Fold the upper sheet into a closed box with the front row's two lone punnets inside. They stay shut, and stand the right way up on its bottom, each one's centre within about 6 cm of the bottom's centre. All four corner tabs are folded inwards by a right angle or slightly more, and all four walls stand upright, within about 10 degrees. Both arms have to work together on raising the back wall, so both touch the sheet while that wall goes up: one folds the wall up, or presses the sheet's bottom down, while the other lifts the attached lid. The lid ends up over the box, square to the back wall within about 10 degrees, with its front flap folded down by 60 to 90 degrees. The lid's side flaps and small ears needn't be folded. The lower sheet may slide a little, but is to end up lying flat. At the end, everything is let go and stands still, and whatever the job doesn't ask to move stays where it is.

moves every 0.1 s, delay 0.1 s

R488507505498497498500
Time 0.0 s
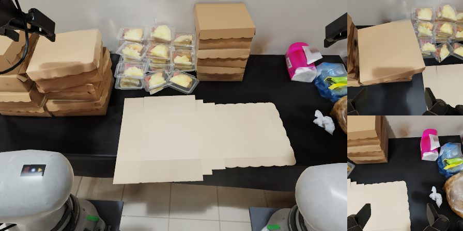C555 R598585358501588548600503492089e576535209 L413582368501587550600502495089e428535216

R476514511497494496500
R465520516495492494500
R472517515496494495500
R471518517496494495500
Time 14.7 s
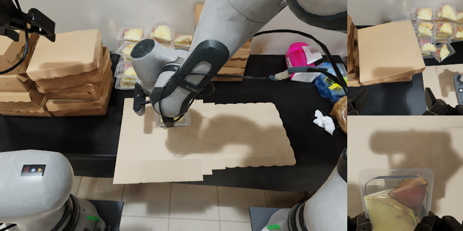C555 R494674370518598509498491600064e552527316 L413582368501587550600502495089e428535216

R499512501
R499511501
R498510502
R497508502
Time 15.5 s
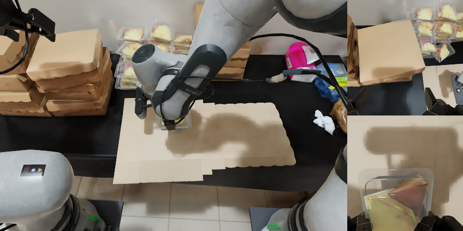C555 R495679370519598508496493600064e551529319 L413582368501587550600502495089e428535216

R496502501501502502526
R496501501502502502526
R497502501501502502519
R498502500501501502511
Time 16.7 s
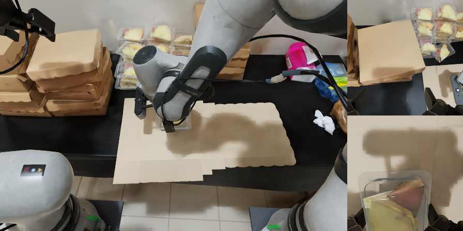C555 R494680371517598508498492600090e551529319 L413582368501587550600502495089e428535216

R499490499
R498481498
R494459496
R491440493
R493430503499495501500
R497427514499490502500
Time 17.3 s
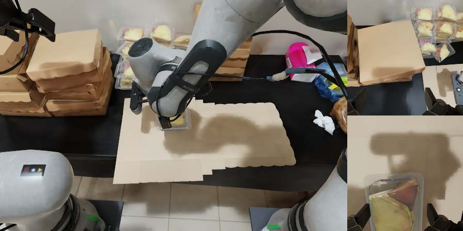C555 R490671371515598510498490599090e552526315 L413582368501587550600502495089e428535216

R500445528499488503500
R500464535498488503500
R495479539497488503500
R489489541496488504500
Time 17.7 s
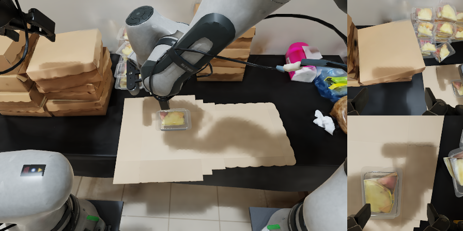C555 R489654380510598515489486598090e557520309 L413582368501587550600502495089e428535216

R484493543496488504500
R481496545496488504500
R480499546497488505500
R480501548497488505500
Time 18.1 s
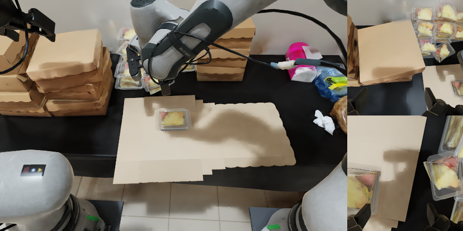C555 R487650393506598517479485597090e557523313 L413582368501587550600502495089e428535216

R480501549497488505500
R480507549498488505500
R480512549498487505500
R481516546498488505500
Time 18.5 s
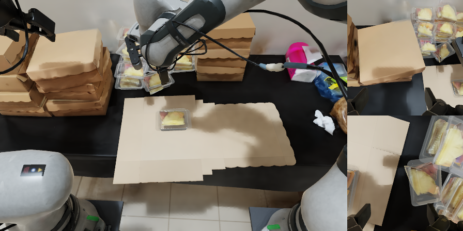C555 R483650406500598518470483594090e557529321 L413582368501587550600502495089e428535216

R484514536498490504500
R487517529499492504500
R489519523499494503500
R491519519499494503500
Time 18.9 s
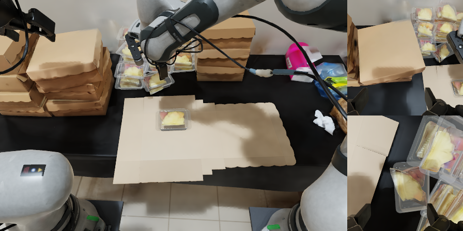C555 R480655415496598518464482591090e556535328 L413582368501587550600502495089e428535216

R493518518499495502500
R494515516500495502500
R495512515500496502500
R495511513500496502500
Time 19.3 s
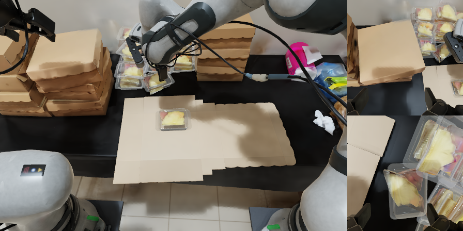C555 R479660418494598517462482591090e555540331 L413582368501587550600502495089e428535216

R496510513500496501500
R496509512500496501500
R496509512500496501500
R496506511500497501500
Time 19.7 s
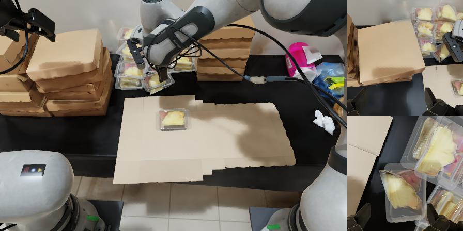C555 R478662420493598518461481590090e555542333 L413582368501587550600502495089e428535216

R496504509499497501500
R496502508499497501500
R497501507499497501500
R497501506
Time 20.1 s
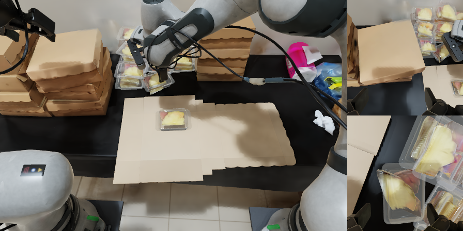C555 R478663421493598518460481590090e555543334 L413582368501587550600502495089e428535216

R497501505
R498502504
R498502502
hold
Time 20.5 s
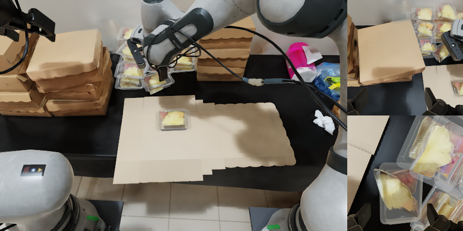C555 R478664423492598518458480589090e555544334 L413582368501587550600502495089e428535216

hold
R500499498
R501498497
R501498497
